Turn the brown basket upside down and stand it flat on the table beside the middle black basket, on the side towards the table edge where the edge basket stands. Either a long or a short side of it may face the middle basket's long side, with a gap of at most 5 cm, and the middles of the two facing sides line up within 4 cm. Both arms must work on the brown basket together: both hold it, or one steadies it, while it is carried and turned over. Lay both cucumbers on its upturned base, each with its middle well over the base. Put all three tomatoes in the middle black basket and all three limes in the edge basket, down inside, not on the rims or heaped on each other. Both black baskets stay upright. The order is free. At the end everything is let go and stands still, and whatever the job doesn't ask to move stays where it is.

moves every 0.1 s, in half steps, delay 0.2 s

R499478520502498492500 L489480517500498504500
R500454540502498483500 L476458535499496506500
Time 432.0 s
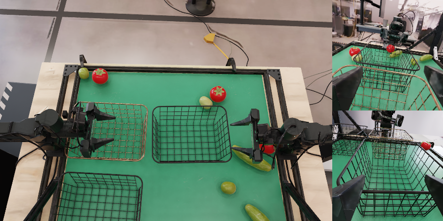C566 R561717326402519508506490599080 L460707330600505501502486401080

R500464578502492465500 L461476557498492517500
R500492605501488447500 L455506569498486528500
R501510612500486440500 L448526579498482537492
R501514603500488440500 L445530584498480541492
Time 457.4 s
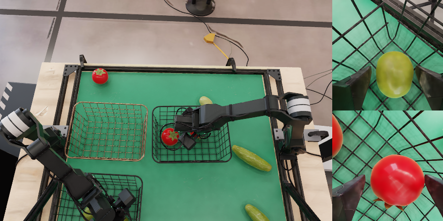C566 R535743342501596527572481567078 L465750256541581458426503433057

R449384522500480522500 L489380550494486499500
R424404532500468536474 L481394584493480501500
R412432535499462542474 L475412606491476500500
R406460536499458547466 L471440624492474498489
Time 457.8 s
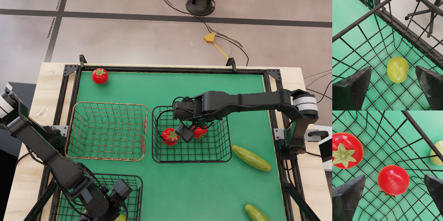C566 R528724345489596526567488573074 L464729262544579459430502429057

R407472535499458547480 L471458633490472497489
R407480535499458547489 L470478639489470499485
R406480536499458547500 L468486638489470499491
R402482537499458547500 L468496638489470499492
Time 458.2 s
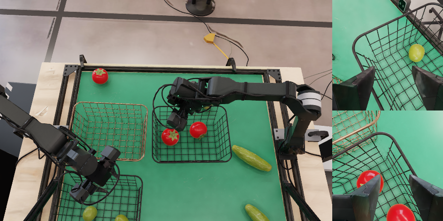C566 R509716352453587516544508589037 L459717287553576463446497416046

R397482538499458547500 L468498638488468497500
R413496533499470533500 L468502638488470497500
R433508527500480522500 L468502638490470497500
R465508512500490509500 L470500639490472497500
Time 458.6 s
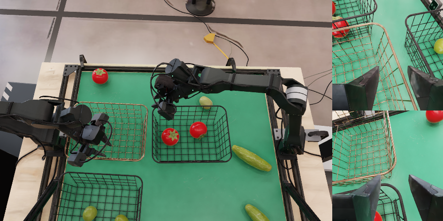C566 R487714361425566495511520597036 L452715319562572470468489406036

R489504504 L470502639493474496500
L472502640493476496500
L470506639495478497500
L476512608495484497500
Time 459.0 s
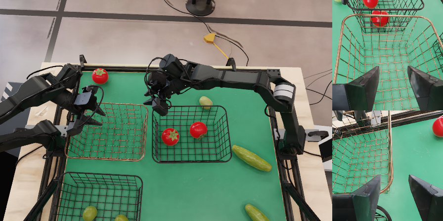C566 R483716362423563492506520598036 L446716347569569478486484402036

L483520581496490498500
L492516539
L498504513
hold
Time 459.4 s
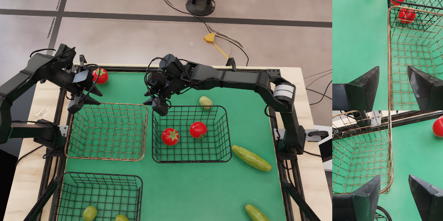C566 R483716362423563492506520598036 L442718363571568481494480402036

hold
hold
hold
hold
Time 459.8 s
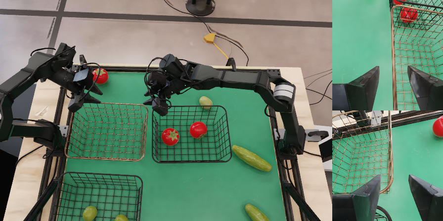C566 R483716362423563492506520598036 L442719364571568481494480402036

hold
R481516497 L517514497
R462530495 L536526491
R453536495 L543534490
R453532495 L541536489498498499500
R463524498 L533530492
R472518498 L525524494
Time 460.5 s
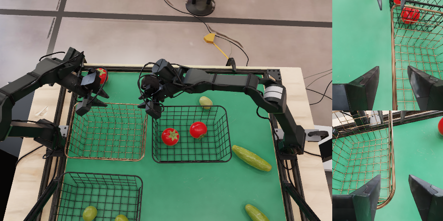C566 R475723361423563492506520598036 L450725362571568482494480402036

R484510497501500503463 L513512497500500500464
R492504498501500503463 L505506498500500500464
R497500501500500500476 L502504501500500500477
R501500503500500500494 L500502500500500500494
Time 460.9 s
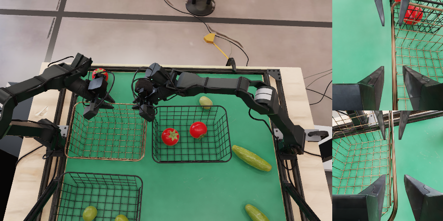C566 R471725360422562492506520598007 L453728361571568482494480402006

R500500500500500500494 L500502500500500500494
R500502500500500500494 L501502498500500500494
hold
hold
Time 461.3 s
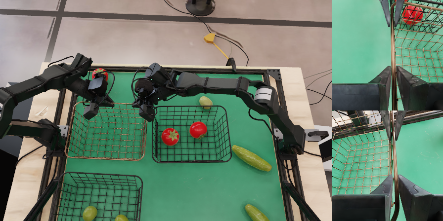C566 R471725361422563491506520598007 L453728361572567482494480402006

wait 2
R499476493513502500494 L498480490511500501494
R500452487525502499494 L498454481524500501494
R501422476538502499494 L498426472538500499494
R503412470546502498494 L498412468546500498494
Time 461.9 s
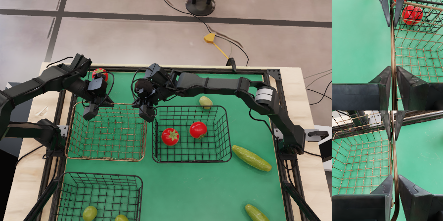C566 R471722359423564496506513599007 L453724359571569487494488401006

R506402465550504498494 L499406462548500497494
R507404463550504498494 L500406460548500497494
R508406461549502500494 L500410460548498497494
R510410462551502501494 L502412459549498495494
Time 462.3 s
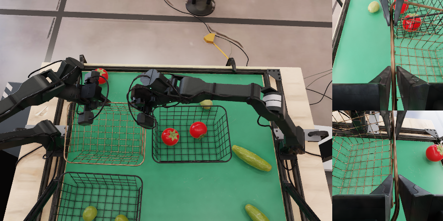C566 R471704351424563518505479598007 L453706353572569510494521402006

R512414461552502499494 L503418457549500495494
R510416456550502498494 L502418459550500498494
R511420459549502500494 L505424458550500498494
R513424460549504500494 L505428458551498496494
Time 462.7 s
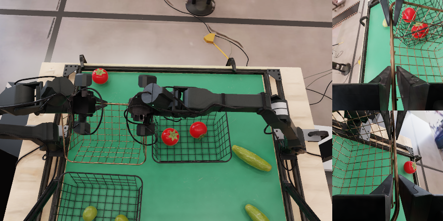C566 R472689344425555536504450586007 L454691346573561530494550414006

R517432457550504498494 L511436454550498498494
R520434454550502498494 L517436452550498498494
R532438453550502498494 L528438451550498498494
R542442451550502498494 L540444446550500498494
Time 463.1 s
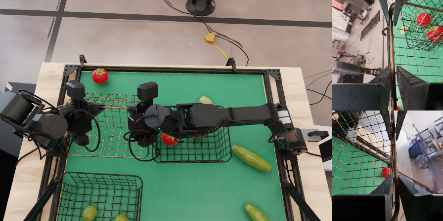C566 R474675334425541552503423564007 L456676337574545550495577437006

R572452448547502499494 L568446442546500496494
R596458445543502499494 L594452439544500497494
R617472453528500498494 L617464448530498499494
R626482462515500501494 L626474457516498499494
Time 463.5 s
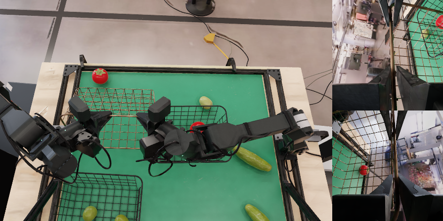C566 R485664323425521562501406534007 L467665326575525562496594466006

R619492471509500500494 L620480465508500497494
R609494473507500499494 L611484465507500499494
R577494484 L576486477
R546498489 L548494484503500499494
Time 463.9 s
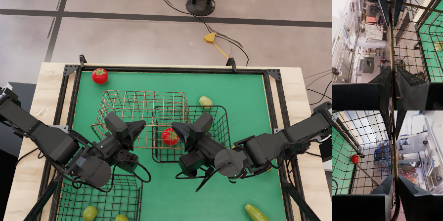C566 R511659314424513564501402521007 L493660317574516565497598479006

R519498498 L521494493
R506500501 L508498497
hold
hold
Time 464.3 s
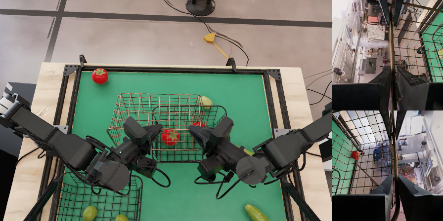C566 R517659313424513564501402521007 L499659315574515566498598480006

hold
R501500503500500500520
R502500501500500500520
R523492480500500500523
R546484460500500500509
R569480465477498502515
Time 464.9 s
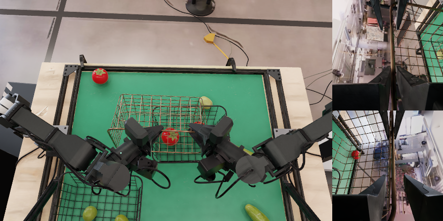C566 R518659313424513564501402521025 L500660314575516564497598480006

R577480480452496503511
R564488505437494505511
R541496520434494508506
R528502529435494506507
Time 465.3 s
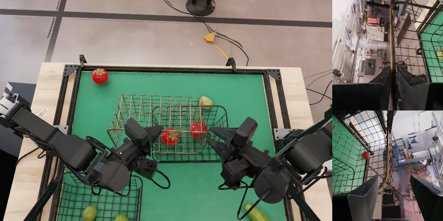C566 R531655307423525559502409541042 L500660314575516565497598480006

R527500531433494505505
R525502530433494505506
R523506529433494505500
R519514529434496503505
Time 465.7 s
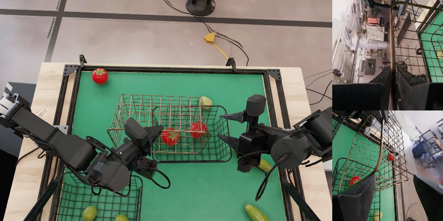C566 R537654314421545541504437578050 L500660314575516565497598480006

R515518529434496503500
R508522529434496503500
R507524526434496503500
R503528526434496503500
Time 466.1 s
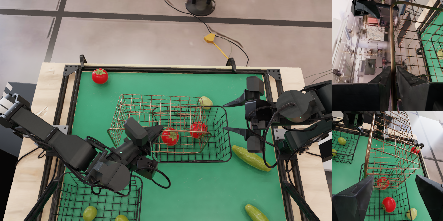C566 R541657321419557516505480598055 L500660314575516565497598480006

R501530525434496503500
R498532526435496501505
R498532528435498501505
R496536527433498500500
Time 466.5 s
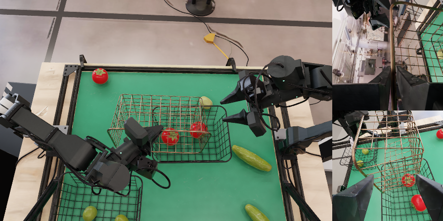C566 R541663327418556488505527596056 L500660314575516565497598480006

R494536526433496500500
R492536525433496500500
R491538527433496500500
R490542529433498500500
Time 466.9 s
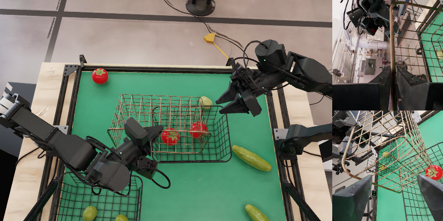C566 R540670333417544465505568573060 L500660314575516565497598480006

R489542530433498500500
R488544530434498499500
R488542530434496499500
R491532522451498500500
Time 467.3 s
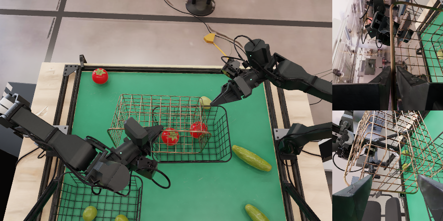C566 R538680340417519448504596529060 L500660314575516565497598480006

R495526515465498498500
R496512507486498502500
R499504502
hold
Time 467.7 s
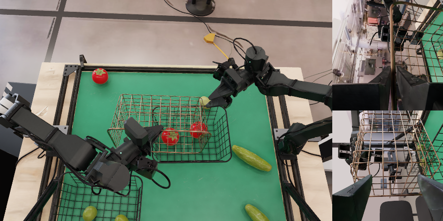C566 R536685344417505444504600503060 L500660314575516565497598480006

hold
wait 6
R488506483499504502500
R476510468497508505500
R466508465497506505500
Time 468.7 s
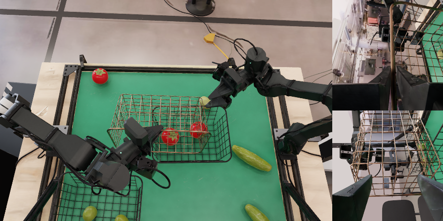C566 R536685343417504444503600502060 L500660314575516565497598480006

R463504471498504504500
R467500477
R472498484
R484498492499500502473
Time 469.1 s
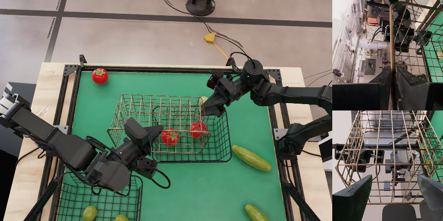C566 R528687336415502447501600501060 L500660314575516565497598480006

R493500496500500500473
R498498499500500500482
R500498500500500500482
R500498500500500500482
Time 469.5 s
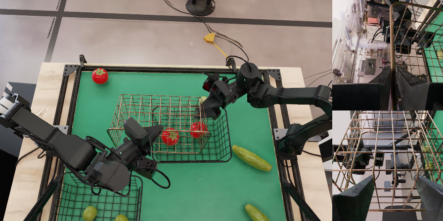C566 R526687335415501447501600501052 L500660314575515565497598480006

hold
R519500494 L520498492
R538502485 L541498484
R566504474498498499490 L569496474
R586504466 L588494465498498499494
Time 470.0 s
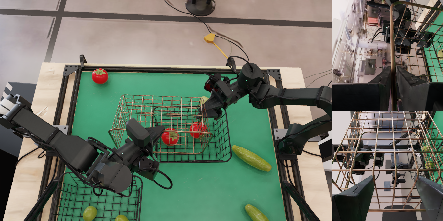C566 R529687334415501447501600501052 L502660313575516565497598480006

R587506467498498499490 L588494465
R580506468499496497490 L578496467498498499494
R557504479 L554496480
R536504486 L536496486
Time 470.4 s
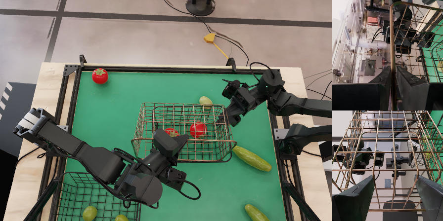C566 R547687327416501445501600500052 L520659306574516566497598479006

R516504495 L516498495498500499520
R505502498 L504498495498500499520
L479492479498500499520
L459490460500500500507
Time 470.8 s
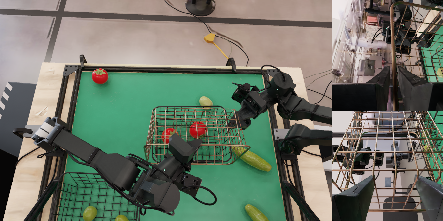C566 R551688325417502445502600499052 L525659305573516566498598478023

L430484439496500500511
L408476428491500500508
L402486463469504500511
L414500498445506498507
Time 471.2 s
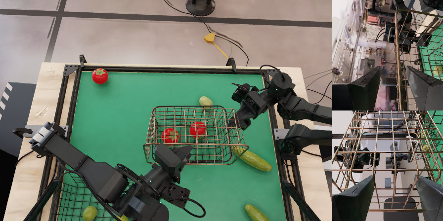C566 R551688326416502445502600499052 L514655296574517566499597476035

L431508531434504499508
L443508539434506499505
L451512541435508497507
L453512541436508495505
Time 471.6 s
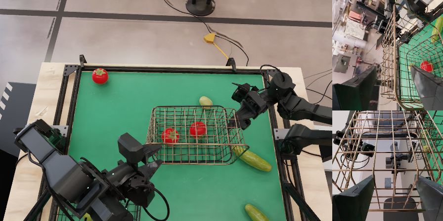C566 R551688326416502445502600500052 L498654296576536554501582443046

L456514539435508497506
L459516538435508497500
L469524536436508500500
L475526537435506501500
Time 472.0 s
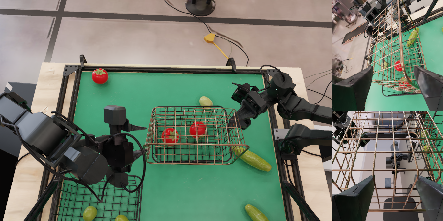C566 R551688325416501445502600500052 L487656306579555526499544410054

L480530532434508503500
L485532531434508503500
L489534528434508503506
L493534528433506505506
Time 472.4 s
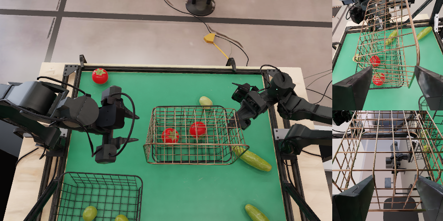C566 R551688325416501445502600500052 L484661313579561500497504400054

L496536527435508506500
L500538527435508506500
L502538528434508508500
L504538529434508508500
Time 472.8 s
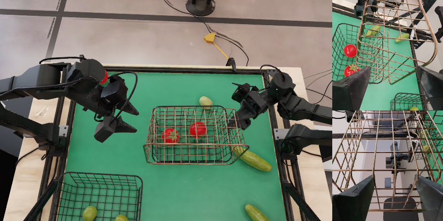C566 R551688325416501445502600500052 L482668319577556470495459409060

L506540528432508507500
L509540527434508508500
L510542529433508509500
L512542530433510509500
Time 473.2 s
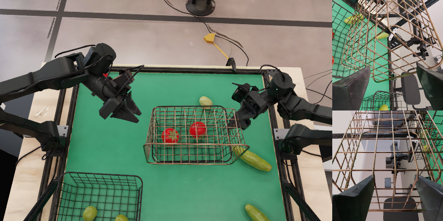C566 R551688325416501445502600500052 L483675325574539445494422438060

L514546531436510509500
L516544530437510509500
L511538523451506509500
L505528516465506507500
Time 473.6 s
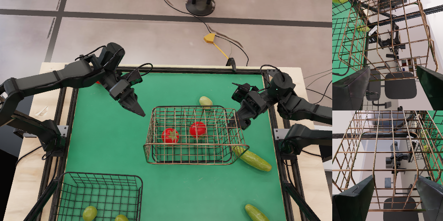C566 R551688325416501445502600500052 L486683331570513430497402479060

L503514508483504503500
L500506500495502502500
hold
hold
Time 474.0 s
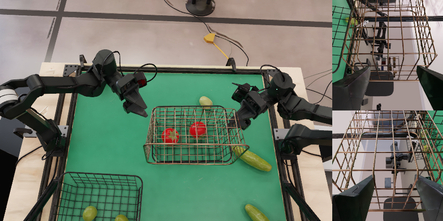C566 R551688325416501445502600500052 L487686334568499426499400500060

hold
hold
hold
L514504476
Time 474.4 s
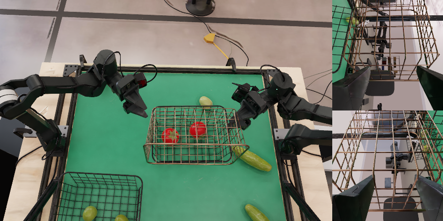C566 R551688325416501445502600500052 L487687333567500426499400500060

L528506451504502502500
L534504450
L531502464
L519498480498500499473
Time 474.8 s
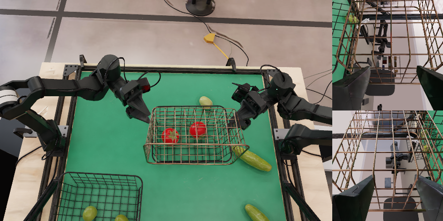C566 R551688325416501445502600500052 L492688326567502426500400498060

L509500491497500501474
L503502499499498502482
L500502500500500500482
L500500500500500500482
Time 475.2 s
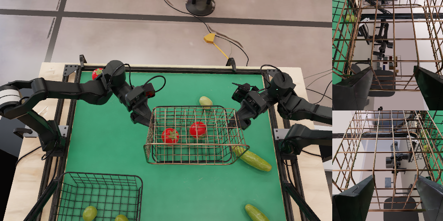C566 R551687325417501445502600500052 L494688324567501426500400499052

hold
hold
hold
hold
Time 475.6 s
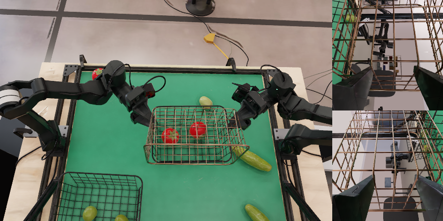C566 R551687325417501445502600500052 L494688324567501426500400499052

hold
R502494483511500501490 L503494481511500501490
R506490465522500500490 L504488464522498500490
R511482441538500501490 L509482440538498499490
R514480427545500500490 L513478428547496501490
R515480418549500500490 L512478417551496501490
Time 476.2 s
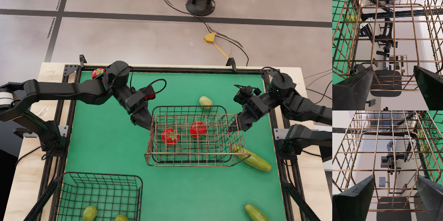C566 R552686321417507445502599511052 L495686319567509426501401488052

R515480420550500502490 L512480417552496499490
R513486424551500501490 L511484423551496501490
R514488427551500501490 L509486427553498501490
R511494432549500500490 L508494430553498501490
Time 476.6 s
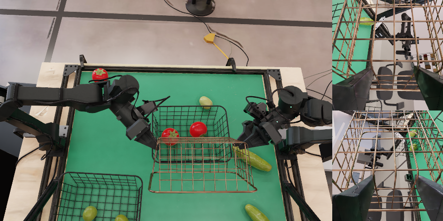C566 R555682305418526450501589545052 L497683302567535435502411454052

R508500435549502500490 L507498432552498499490
R507508436549500500490 L507506436552498499490
R505512440552500499490 L505510440551498501490
R504520446552500499490 L503516448551498501490
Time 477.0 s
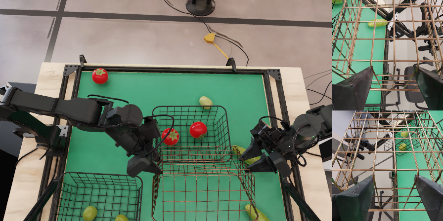C566 R556681291418542462500567574052 L499683289568556453502434425052

R501526452551502501490 L502522454554498500490
R501538453551500501490 L501534456554500500490
R500546455552500499490 L503540457551500501490
R500576460549500500490 L502568463547500499490
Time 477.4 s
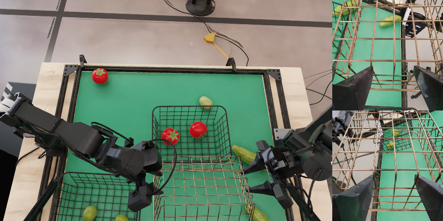C566 R557685280418553480500536593052 L499687279567570476503466406052

R500600464545500500490 L504596469545500500490
R499626484530500499490 L505624485529500501490
R499634502513500500490 L504630500512500499490
R499624506 L505620509
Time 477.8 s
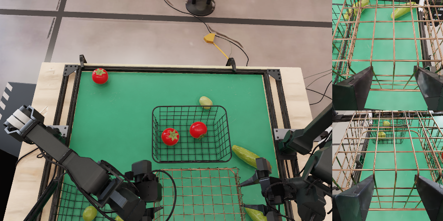C566 R557700273417556497499504600052 L499702272567574499502497400052

R498604504 L505600503
R500570500 L503568499
R501550498 L502548496
R501524498500500500514 L503522499500502500514
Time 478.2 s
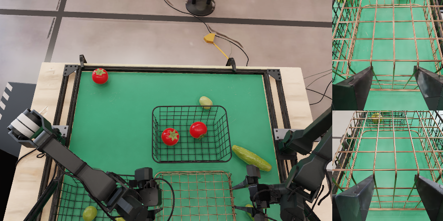C566 R557723274418557499499501600052 L499725273567574502502500400052

R500512500500500500512 L502508501500502500512
R498502499500500500510 L501500498500500500510
R501504503
R501504503
